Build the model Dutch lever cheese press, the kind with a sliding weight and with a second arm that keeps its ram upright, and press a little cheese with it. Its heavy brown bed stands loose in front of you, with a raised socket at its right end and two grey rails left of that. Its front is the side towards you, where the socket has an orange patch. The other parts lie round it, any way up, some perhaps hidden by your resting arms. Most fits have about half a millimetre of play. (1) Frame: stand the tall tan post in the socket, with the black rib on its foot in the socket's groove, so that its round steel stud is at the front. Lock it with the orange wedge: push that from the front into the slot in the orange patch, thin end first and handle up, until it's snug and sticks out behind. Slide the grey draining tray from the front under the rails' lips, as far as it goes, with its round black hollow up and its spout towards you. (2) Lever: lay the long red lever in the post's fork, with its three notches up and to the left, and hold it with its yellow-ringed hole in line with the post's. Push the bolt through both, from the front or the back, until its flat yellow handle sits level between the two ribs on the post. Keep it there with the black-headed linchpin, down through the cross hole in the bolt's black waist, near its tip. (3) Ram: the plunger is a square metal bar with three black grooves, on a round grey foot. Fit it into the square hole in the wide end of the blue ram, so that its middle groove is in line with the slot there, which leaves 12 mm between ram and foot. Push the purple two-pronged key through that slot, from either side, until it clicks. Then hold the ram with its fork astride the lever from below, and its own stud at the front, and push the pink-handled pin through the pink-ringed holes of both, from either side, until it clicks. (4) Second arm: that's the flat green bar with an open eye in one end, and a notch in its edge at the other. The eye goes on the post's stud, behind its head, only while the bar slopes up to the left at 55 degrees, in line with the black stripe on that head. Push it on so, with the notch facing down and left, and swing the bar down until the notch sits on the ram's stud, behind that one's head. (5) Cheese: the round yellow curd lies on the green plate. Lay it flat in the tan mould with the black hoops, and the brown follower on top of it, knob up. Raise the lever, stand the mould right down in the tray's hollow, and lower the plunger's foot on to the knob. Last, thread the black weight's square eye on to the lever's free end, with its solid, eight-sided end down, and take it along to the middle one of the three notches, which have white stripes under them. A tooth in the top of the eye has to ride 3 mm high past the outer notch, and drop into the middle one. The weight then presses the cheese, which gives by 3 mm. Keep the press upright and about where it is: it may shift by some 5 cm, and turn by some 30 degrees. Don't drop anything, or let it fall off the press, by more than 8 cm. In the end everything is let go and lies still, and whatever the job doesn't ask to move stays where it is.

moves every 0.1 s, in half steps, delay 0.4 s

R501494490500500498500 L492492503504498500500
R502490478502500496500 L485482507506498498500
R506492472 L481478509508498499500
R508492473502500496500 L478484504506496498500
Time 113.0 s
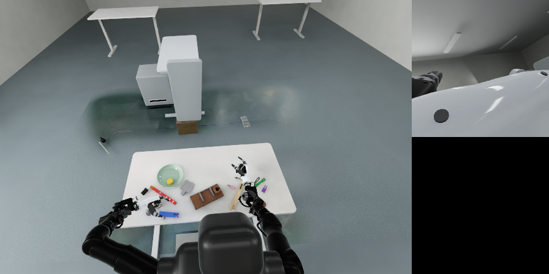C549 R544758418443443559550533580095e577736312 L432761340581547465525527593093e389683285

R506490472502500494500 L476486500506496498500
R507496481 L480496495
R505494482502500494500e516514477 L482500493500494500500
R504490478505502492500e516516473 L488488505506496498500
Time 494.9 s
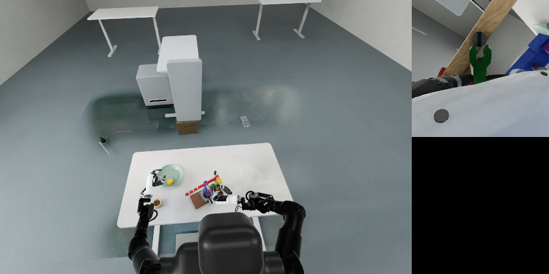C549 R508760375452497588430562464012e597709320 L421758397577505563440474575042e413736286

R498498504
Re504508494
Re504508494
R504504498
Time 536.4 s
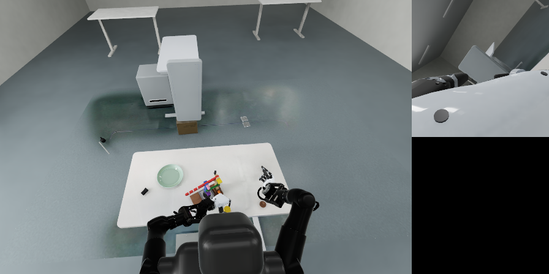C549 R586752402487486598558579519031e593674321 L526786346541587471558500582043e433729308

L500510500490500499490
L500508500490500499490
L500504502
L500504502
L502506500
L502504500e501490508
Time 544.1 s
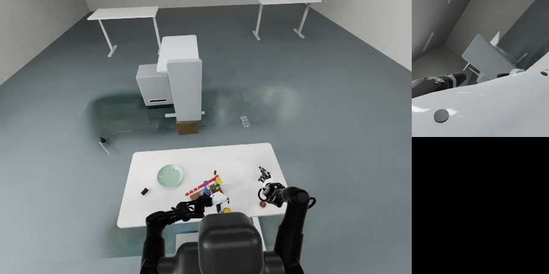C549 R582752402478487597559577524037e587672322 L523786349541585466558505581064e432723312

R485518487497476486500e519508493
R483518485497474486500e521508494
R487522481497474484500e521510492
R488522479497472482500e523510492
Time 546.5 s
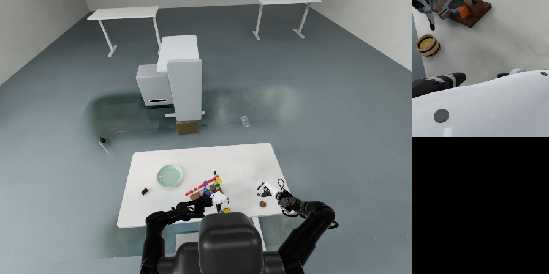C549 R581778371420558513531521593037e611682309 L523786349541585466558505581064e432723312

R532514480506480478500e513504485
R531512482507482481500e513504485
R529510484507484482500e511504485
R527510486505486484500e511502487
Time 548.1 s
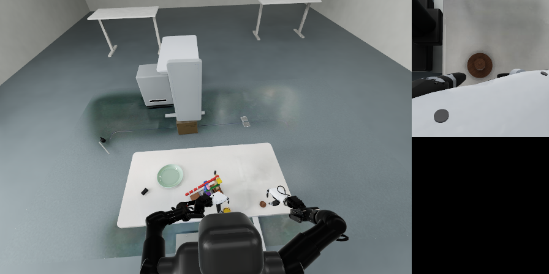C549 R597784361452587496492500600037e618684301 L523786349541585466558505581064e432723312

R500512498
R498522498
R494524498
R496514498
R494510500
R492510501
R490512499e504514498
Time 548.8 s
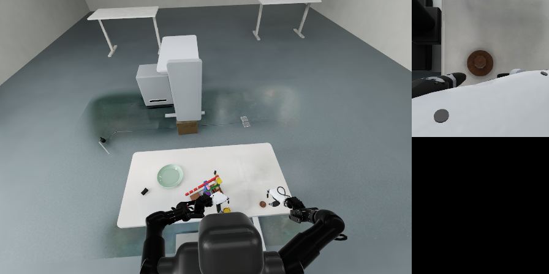C549 R598787361452588496492500600037e618685302 L523786349541585466558505581064e432723312

R492514499e504516494
R496518494
R498514494
R496504500
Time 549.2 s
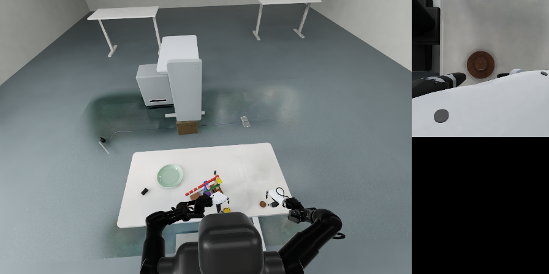C549 R596789362452588496492500600037e617687303 L523786349541585466558505581064e432723312

hold
hold
hold
R488516501
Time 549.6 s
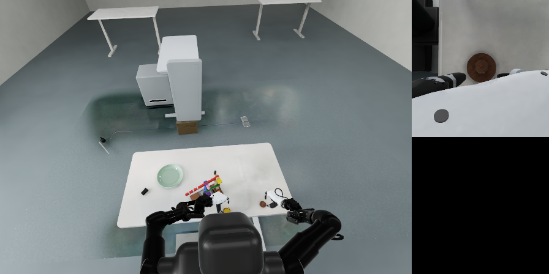C549 R596791361452588496492501600037e618690303 L523786349541585466558505581064e432723312

R480532501
R480532495
R486522495
R492512499500498500493
R494506500500498500493e507512490
R496504500500500500488e509510487
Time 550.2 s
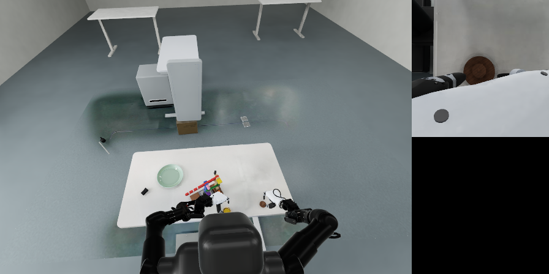C549 R593794361452588496492500600038e616692304 L523786349541585466558505581064e432723312

R505510492498502500490
R502508494498500500491
R500502498500500500495
R498500500500500500482
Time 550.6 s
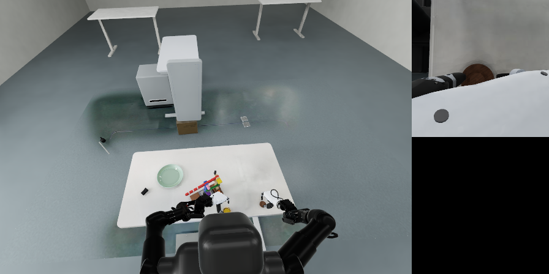C549 R591796362452588496491500600033e616694305 L523786349541585466558505581064e432723312

R498502500500500500483
R498502500500500500489
R500500500500500500489
R500500498498500500489
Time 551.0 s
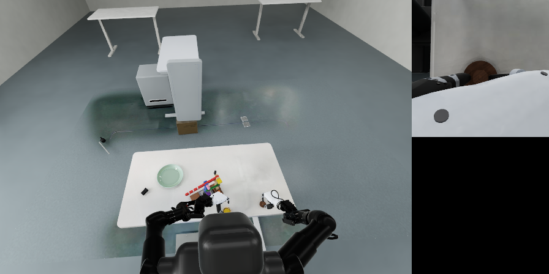C549 R592797361452588496492500600017e617695304 L523786349541585466558505581064e432723312

R500488500
R500476500
R502462502e518478473
R502454502e520476469
R508472501
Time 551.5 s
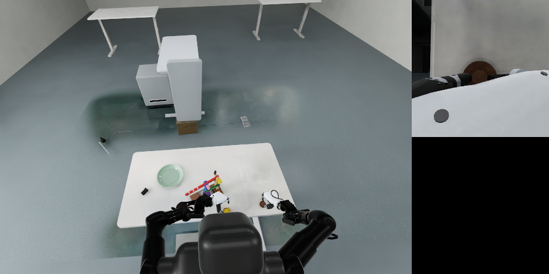C549 R591797361452588495491501600015e617695304 L523786349541585466558505581064e432723312

R506488504
hold
hold
hold
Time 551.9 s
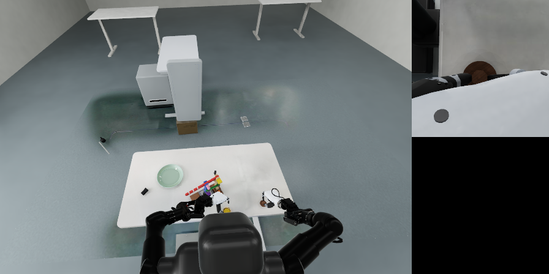C549 R591791361452588495491501600015e619691300 L523786349541585466558505581064e432723312

L520470499503500490500e500492504
L567394495507506466500e497470516
L610306482512512441500e498444530
L617246461515518429500e497424536
L595242437511520431500e500416532
L561282432508518444500e500424524
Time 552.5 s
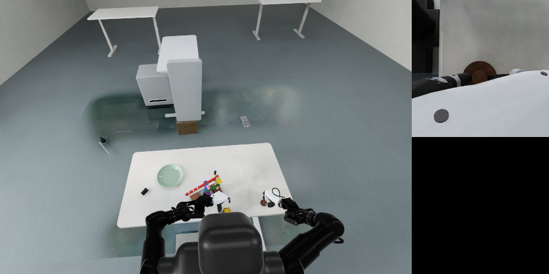C549 R591790361452588495491501600015e619690300 L527780348546582466558500581064e432721313

L530364450506512468500e501448514
L510446479503504488500e500478506
L500490498
hold
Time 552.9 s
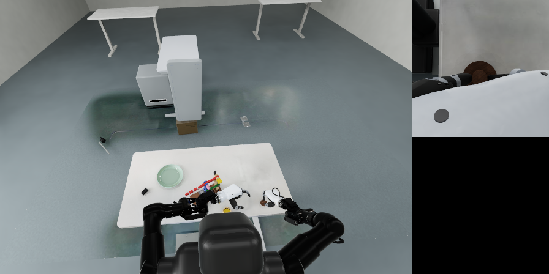C549 R591790361452588495491501600015e620690300 L548732338576553463559466574064e431708319

hold
hold
L495502518502496500500e498504498
L477506568508484503500e488510495
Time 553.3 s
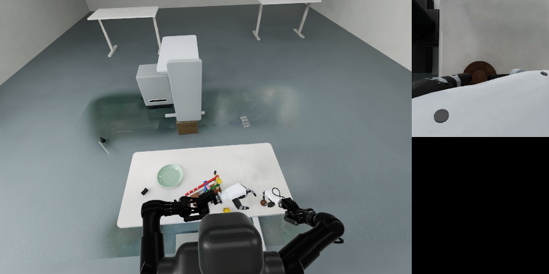C549 R591790361452588495491501600015e620690300 L551720334580546462558459571064e431703320

L446514636513468509500e477520488
L399532695517454517500e467528482
L342558731514440525500e458534475
L280584740507430535500e454538469
L351564639500456522500e471524480
L317580619494452526500e470522476
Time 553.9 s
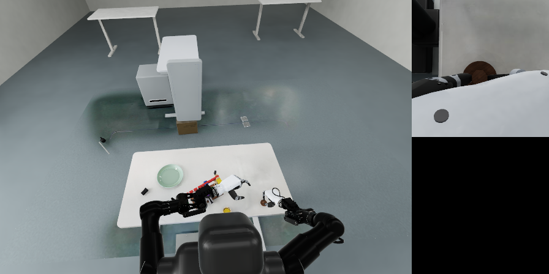C549 R591790361452588495491501600015e620690300 L546720347582550473551456574064e429705319

L227604636489436537500e462528467
L289588593488452527500e470520476
L288596548484456527500e474520474
L229606534479444535500e470522470
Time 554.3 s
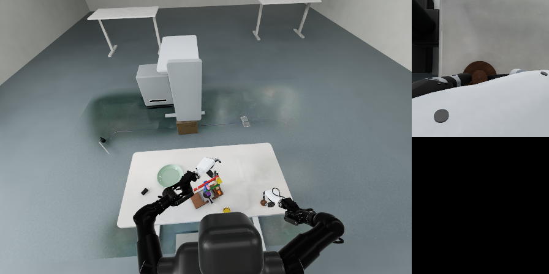C549 R591790361452588495491501600015e620690300 L509733392573568513525457587064e421711314

L296588513480458523500e476514476
L339574484481468519500e482512479
L331568475480468521500e483512481
L354562471483472515500e485510483
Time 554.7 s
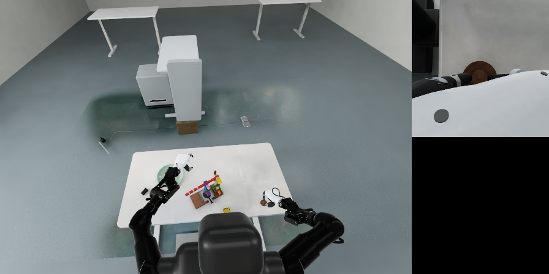C549 R591790361452588495491501600015e620690300 L461750411547583530499467594064e416715309

L443528484492488505500e495504492
L490508495
hold
hold
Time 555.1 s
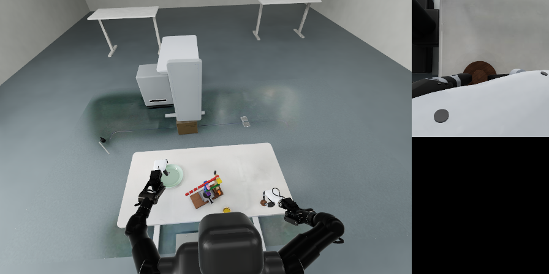C549 R591790361452588495491501600015e620690300 L424765410526592527478478595065e412718305

hold
hold
R478482494502492500490
R459464491502486500490
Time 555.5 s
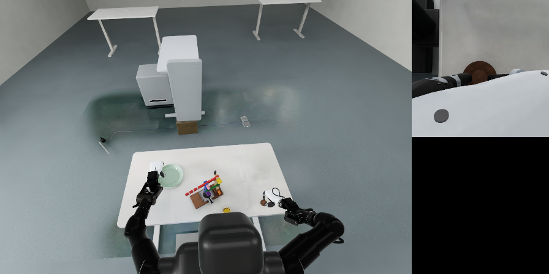C549 R591790361452588495491501600015e620690300 L420767408524594526475480595065e411718304

R443466490500480500490
R435474489500478500490
R433480487500478500490
R431486485500476500490
R429490485500476500490
R427492485500476500490
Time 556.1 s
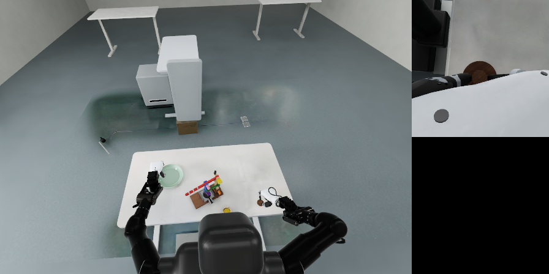C549 R583785359453588490481501598015e620687299 L420768408524594526475480595065e411718304

R427494485500476500490
R425496484500474500490
R425496484500474500490
R425498484500474502490
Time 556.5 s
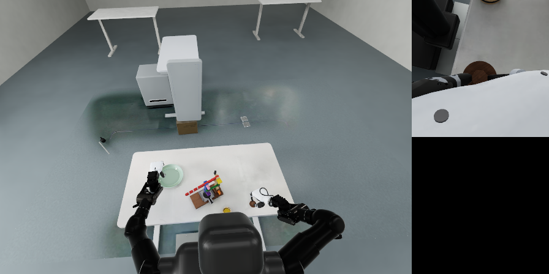C549 R569782357455588482465501594015e617686302 L420768408524594526475480595065e411718304

R425502482500474502490
R427504483500476500490
R429508485500476500490
R437510485500478500490
